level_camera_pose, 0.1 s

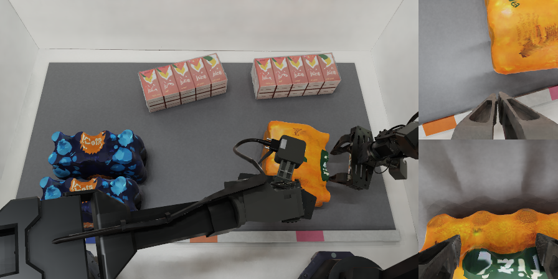R 330 772 285, -33 94 10, -24 1 -97, 67. L 135 670 182, 5 94 33, 95 6 -32, 0. Camera 852, 1 91 42, 100 -1 0
R583693321467594510476501403067 L534667296505594533595506468000

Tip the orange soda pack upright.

R579694319465593508475499403067 L544669293510589544596503472000
